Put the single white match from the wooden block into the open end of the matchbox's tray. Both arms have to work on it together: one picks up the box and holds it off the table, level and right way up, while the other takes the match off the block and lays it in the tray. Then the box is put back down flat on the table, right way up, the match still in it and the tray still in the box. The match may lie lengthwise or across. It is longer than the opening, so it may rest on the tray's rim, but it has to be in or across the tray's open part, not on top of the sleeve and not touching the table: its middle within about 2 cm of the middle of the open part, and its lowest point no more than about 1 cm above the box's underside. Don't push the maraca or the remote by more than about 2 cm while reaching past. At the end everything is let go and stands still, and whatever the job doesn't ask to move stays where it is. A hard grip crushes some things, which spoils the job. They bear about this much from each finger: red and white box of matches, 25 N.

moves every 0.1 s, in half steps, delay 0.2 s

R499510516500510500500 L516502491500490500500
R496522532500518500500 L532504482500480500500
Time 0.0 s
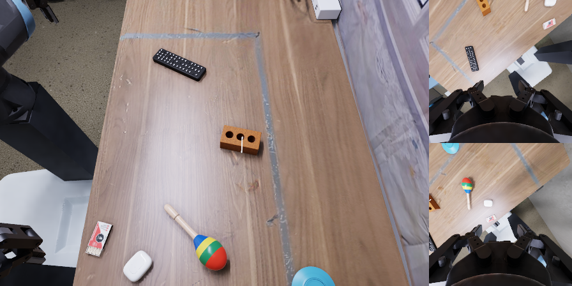C564 R436594246498600501438499422085 L430594369500600500436500423085

R493560566500544500500 L574514460500454500500
R489598596500566500500 L611522439500430500500
R485642611500588500500 L645532422500408500500
R484674619500602500500 L668542408500394500500
R482698613500610500469 L680550402500384500500
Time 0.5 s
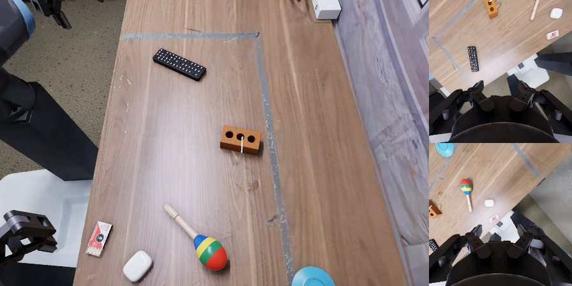C564 R436599252499600500426500432085 L437594365500600500449500414085

R482714603500614500469 L687558397500380500500
R482716586500612500469 L687566397500378500500
R482714569498608501490 L687574397500378500500
R484690550498594501482 L685582398500376500460
R485668535498580501500 L684588400500376500460
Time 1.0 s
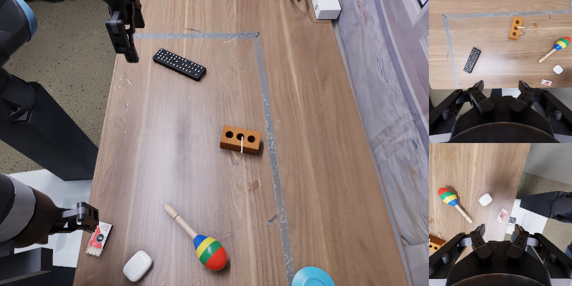C564 R435628268500600501402501482064 L464601350500600500506500400085

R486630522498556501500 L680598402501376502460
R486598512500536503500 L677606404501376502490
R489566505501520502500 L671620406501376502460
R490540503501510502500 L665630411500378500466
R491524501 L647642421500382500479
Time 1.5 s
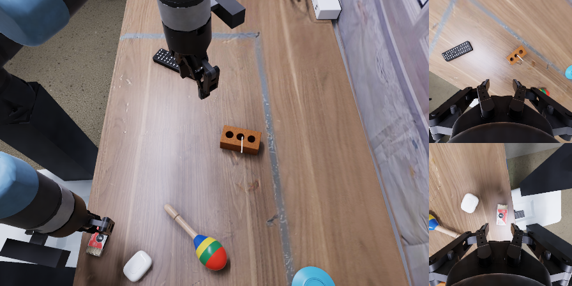C564 R434650273501600500402501520054 L491614336500600500565500424051

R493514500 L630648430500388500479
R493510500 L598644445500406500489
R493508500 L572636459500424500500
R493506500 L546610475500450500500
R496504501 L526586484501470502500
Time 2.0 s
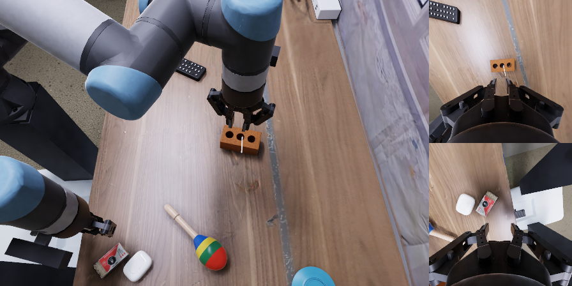C564 R434654274501600500403501523054 L513634324500600500596499473024

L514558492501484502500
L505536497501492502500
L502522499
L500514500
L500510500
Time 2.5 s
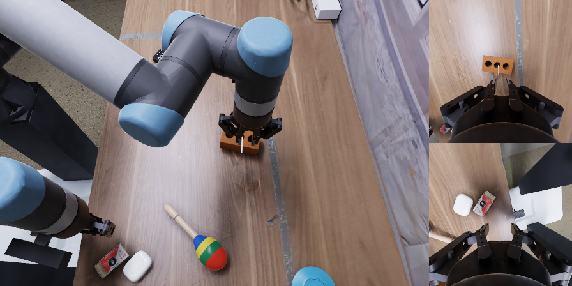C564 R433654274500600500403500523054 L517645322500600500599500490024

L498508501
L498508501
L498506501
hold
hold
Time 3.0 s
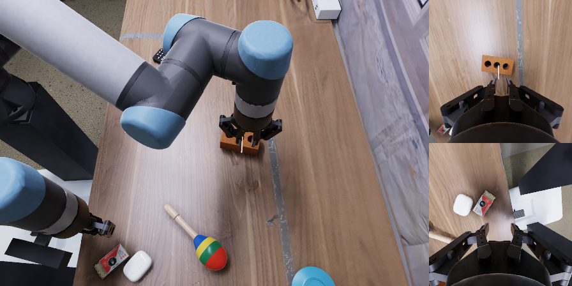C564 R433654274500600500403500523054 L517646322500600500600500491024

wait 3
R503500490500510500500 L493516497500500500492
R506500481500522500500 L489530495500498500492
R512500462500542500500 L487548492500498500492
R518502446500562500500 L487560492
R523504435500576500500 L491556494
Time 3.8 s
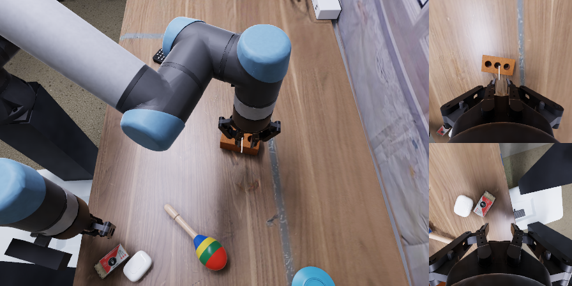C564 R433654273500600500403500526054 L517648321500600500600500491021

R524506427500584500500 L492548496
R526514426500584500500 L496532498
R525522424500580500500 L497520500
R519536437498560501500 L499512498
R513548449498540501500 L500506500
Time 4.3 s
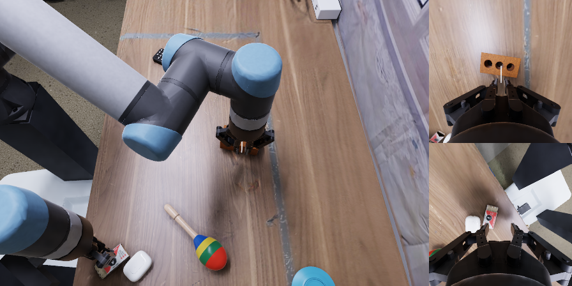C564 R437655264500600500420500559054 L515655321500600500600500491016

R506552467500522503500
R502552479501510502500
R499544488
R497536495
R495526496500502500482
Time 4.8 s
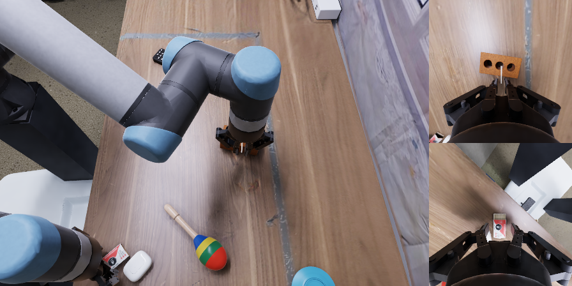C564 R440660257500600500433500575054 L515657320500600500600500491016

R494516499500502500482
R494510499500502500482
R494508499
R494506499500500503495
R494504499
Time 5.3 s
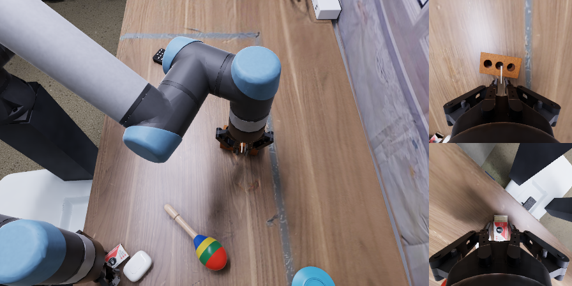C564 R440664256501600500434500575039 L515657320500600500600500491016

R496504501
hold
hold
hold
hold
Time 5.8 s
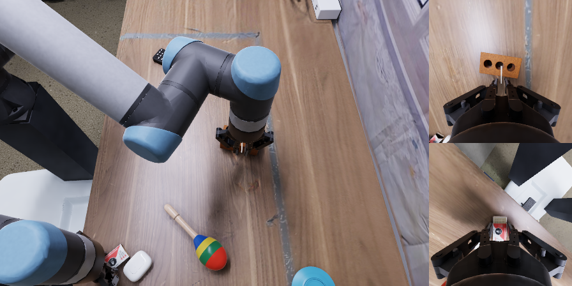C564 R439664256499600500434500575036 L515657320500600500600500491016

hold
R496498505
R493498510
R484498519
R478498528
R477498526
R478498525
R485498518500500497511
R491498511500500497511
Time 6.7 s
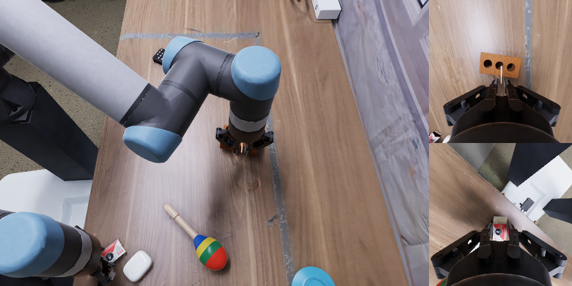C564 R437664259499600500434499575036 L515657320500600500600500491016

R495498506500500497511
R498498504500500497511
hold
hold
hold
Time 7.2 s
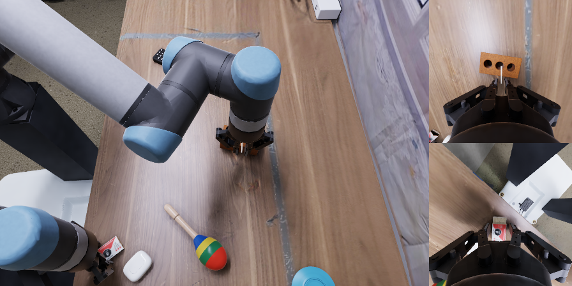C564 R435664261500600500434500575047 L515657320500600500600500491016

hold
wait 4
R505500504
R511500509
R522500517
R529500524
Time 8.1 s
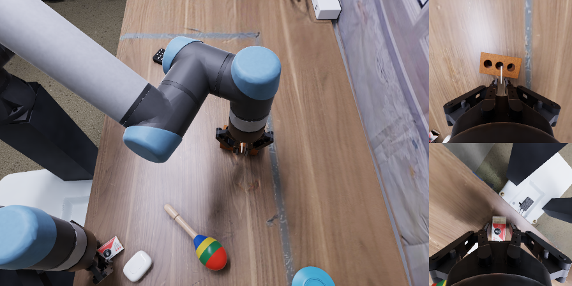C564 R435664261501600500434500575047 L515657321500600500600500491016

R529500524
R527500520
R519500513
R513500508
R508500504498500501487
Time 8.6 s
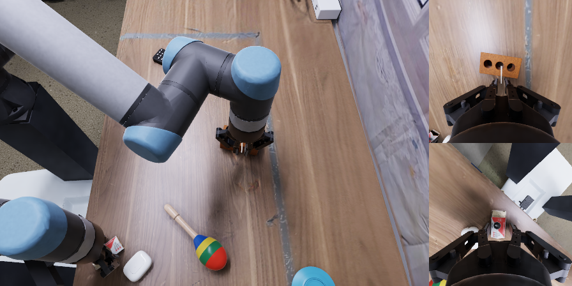C564 R439664264500600500434500575047 L515657321500600500600500491016

R507500503498500501487
R506500501498500501487
hold
hold
hold
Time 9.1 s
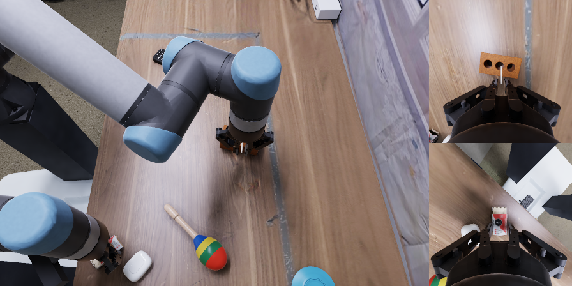C564 R440664265500600500434500575035 L515657321500600500600500491016

hold
hold
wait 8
R498488501 L500500500500500500484
R498476501 L500500500500500500484
R498446501 L500500500500500500484
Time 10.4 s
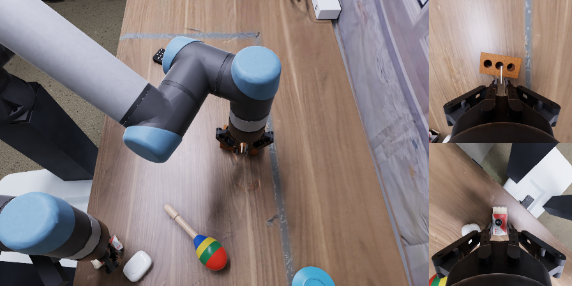C564 R440664265500600499434500575034 L515657321500600500600500491016

R500416500
R517398500502510499500
R533388501502520499500
R558412503502544499500 L499488498
R579436505500566497500 L497476500
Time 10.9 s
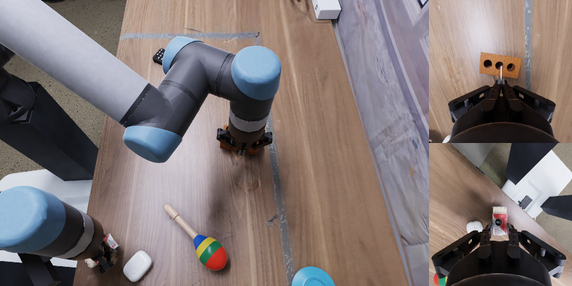C564 R440656265499600500435500576034 L515657321500600500600500491002

R578462506499586498500 L481446491500480510498
R571478506499600498500 L467420484499462520498
R551490506500608500500 L441408468496436532498
R532494504500612500500 L418404457493418542498
R520496503500612500500 L398414445487406548498
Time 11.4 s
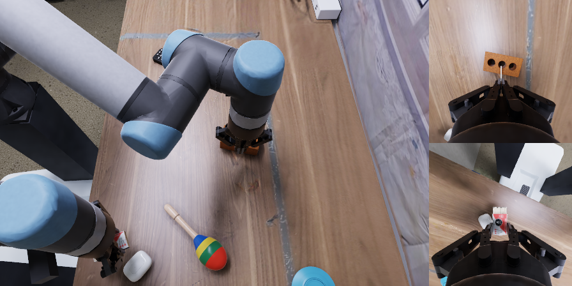C564 R449647265500600500464500593034 L513652320496600500600504498002

R511498502500614500500 L383424435484398550498
R507498503500614500500 L376440428478396552498
R506498501500614500500 L371452425473394551498
R504498502500614500500 L369466421467392547498
R504498502500614500500 L368474417462392544498
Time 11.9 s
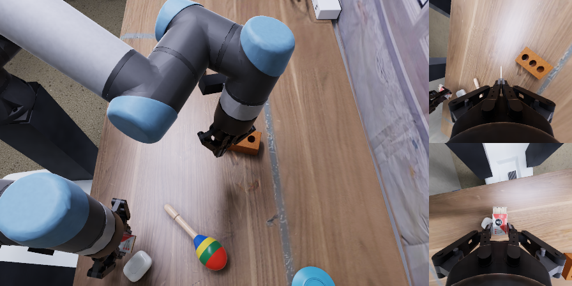C564 R452647265499600500528500596034 L497640311474595483583531547002

R504498502499614498500 L371484415457392540498
R504498502499616498500 L372490412452392536498
R506498501499616498500 L377498408448394530498
R504498502499616498500 L377502406446394524498
R504498502500608500500 L387508406446400516498
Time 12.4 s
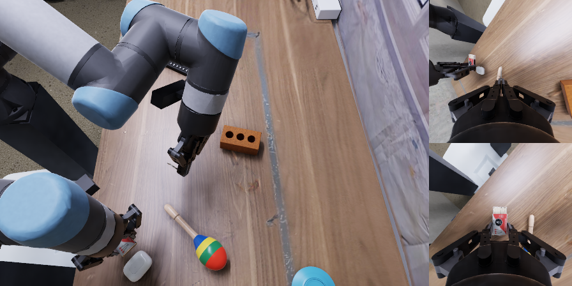C564 R452647265499600500574501568034 L480638299473584452543555572002

R504498502500600500500 L396512405446404511498
R504500502500580500500 L411516409457426508498
R504498502502562499500 L424520414467446506498
R504500502502540499500 L441520427476464505498
R506498501502524499500 L457518442485478503498
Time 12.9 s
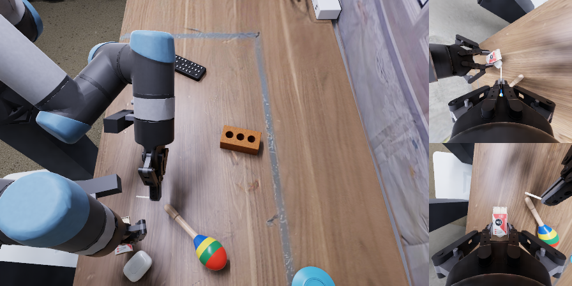C564 R452647266499600500598501520034 L467640286496568427506573568002

R504498502500514500500 L472514464492490503498
R503500500500506500500 L483512480497496502498
L490510490
L494508495
L494508499
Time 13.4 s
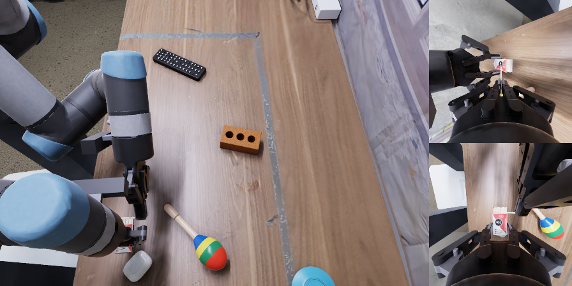C564 R452647266499600500600501506034 L461641278505561421497579561002

R503498500 L494508499
L496506501
L497506500
hold
hold
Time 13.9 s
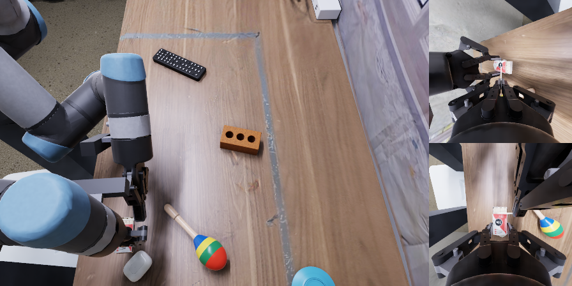C564 R452647266499600500600501506034 L461642277504562421496579562002

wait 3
L497502502
L493506505
L492514506
L491520504
L492520503
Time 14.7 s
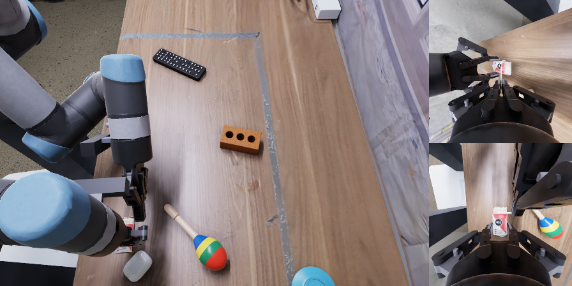C564 R452647266499600500600501506034 L460643278504562421496579562002

L494518502
L497512502500498500518
L498508501500498500518
L498504501500498500518
L500502500500500500518
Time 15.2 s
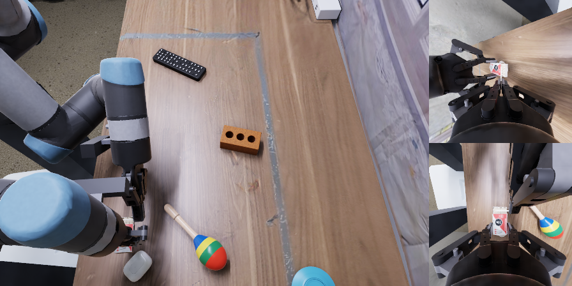C564 R452647266499600500600501506034 L459645278505562421496579562002

L500500500500500500508
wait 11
L507490510
L511482519
R491498501 L517454542
R481496504 L522428563
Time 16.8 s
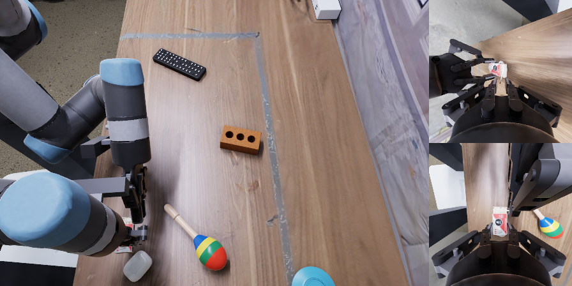C564 R452647266499600500600501506034 L459646278505562422496579562020

R457504506 L519408572
R435514509 L514396576
R431540510 L509408565
R431564510 L504422551
R447578508 L501446533
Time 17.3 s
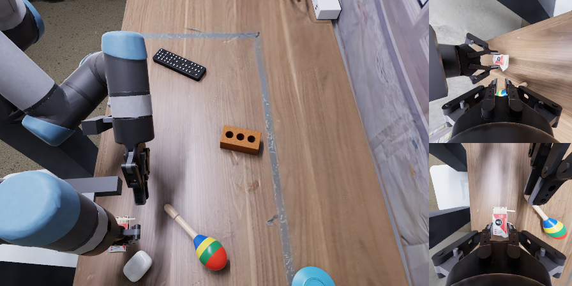C564 R448647266499600500600501506034 L462636287504562422496578562020

R461586508 L499466520
R476580505 L500480510
R485574503 L499488506
R491558501 L500492503
R494544502 L501494502
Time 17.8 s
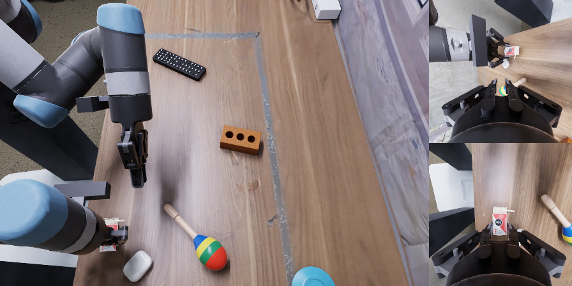C564 R440658267500600500600500506034 L462629292505562422496579562020

R497530502500500500520 L501496502
R498518501500500500520
R498512501500500500520
R498506501500500500520
R498504501500500500508
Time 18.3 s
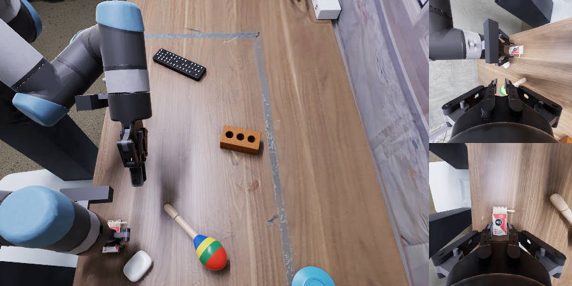C564 R440664267500600500600500506040 L462628292505562421496579562020

hold
hold
hold
hold
hold
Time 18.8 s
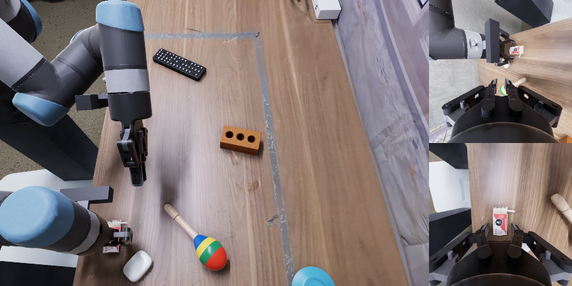C564 R439664267500600500600500506054 L462628292505562421496579562020

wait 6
R502492499
R502482499
R502458499
R502434499
R504420499
R504412499
R504424499
R504438499
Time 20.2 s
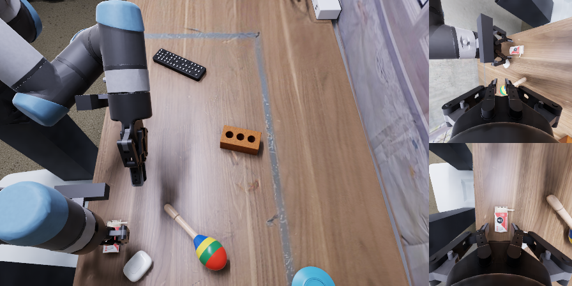C564 R439657268499600500600501506054 L462628292505562421496579562020

R504456499
R504472499
R506482498
R506488498
R506492498
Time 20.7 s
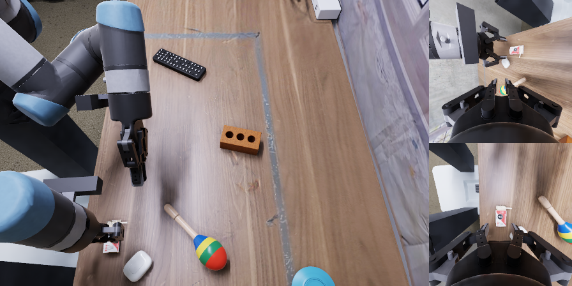C564 R439651268499600500600501506054 L462628292505562421496579562020

R506494498
R504494499
R504496499
hold
hold
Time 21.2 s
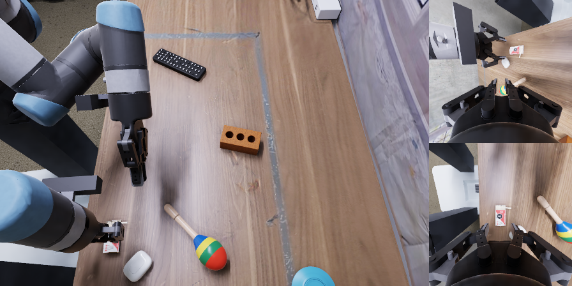C564 R439650267500600500600500506054 L462628292505562421496579562020

hold
hold
hold
hold
hold
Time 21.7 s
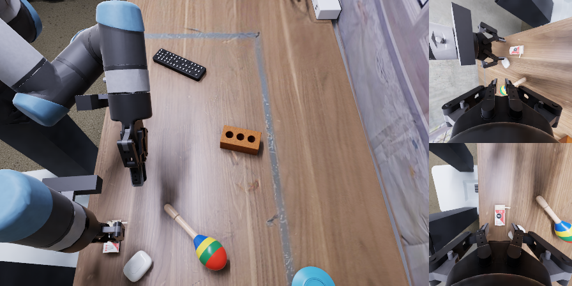C564 R440649267500600500600500506054 L462628292505562421496579562020

hold
hold
hold
hold
hold
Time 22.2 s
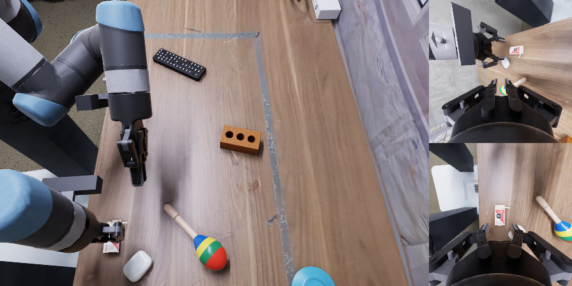C564 R440649267500600500600500506054 L462628292505562421496579562020

hold
hold
hold
hold
hold
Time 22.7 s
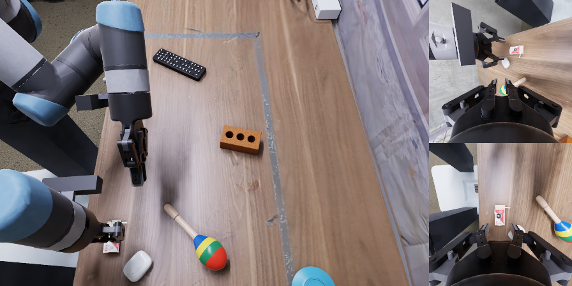C564 R440649267500600500600500506054 L462628292505562421496579562020

done
